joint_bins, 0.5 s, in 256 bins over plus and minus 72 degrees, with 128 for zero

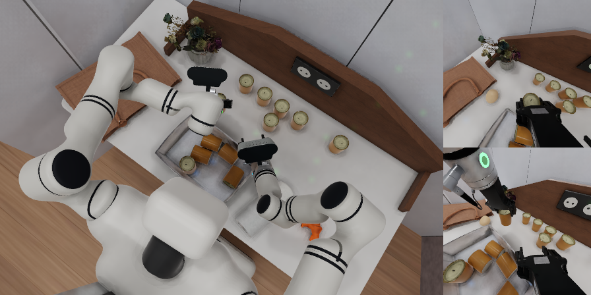R joints 89 99 -19 94 -10 -47 -44, 376 42 116, 54 48 -69, 71 -70 8, 59. L joints -59 -88 142 97 -38 -90 -110, 409 201 150, 44 23 -87, 50 -86 2, 51. Camera 76 -66 1118, 22 17 -96, 59 -81 -1

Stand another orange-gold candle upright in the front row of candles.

133 125 125 133 120 138 124 248 126 122 129 98 129 152 152 153
